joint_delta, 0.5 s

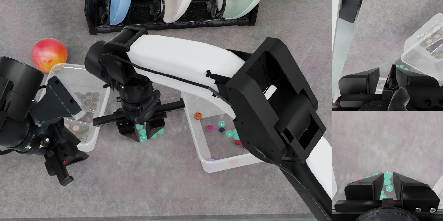R joints 51 137 113 -68 -2 39, 276 57 18, -5 -1 -100, -22 98 0, 16. L joints -25 62 43 -48 15 34, 200 157 113, 22 -41 -88, 88 47 0, 29. Camera -116 -11 717, 54 3 -84, 0 -100 -3

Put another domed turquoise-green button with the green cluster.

R498457522442507495500 L500500500500500500501
